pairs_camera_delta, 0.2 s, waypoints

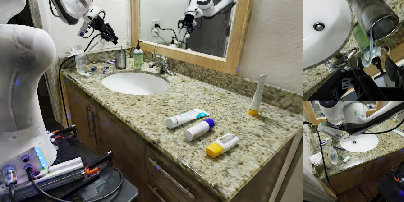R -211 -357 1163, 64 53 56, 1 -73 68, 41. Camera 373, 2 -90 -43

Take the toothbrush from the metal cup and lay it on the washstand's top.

position x=-3 y=+4 z=+9 rotation rx=-1.0 ry=+0.9 rz=-0.7
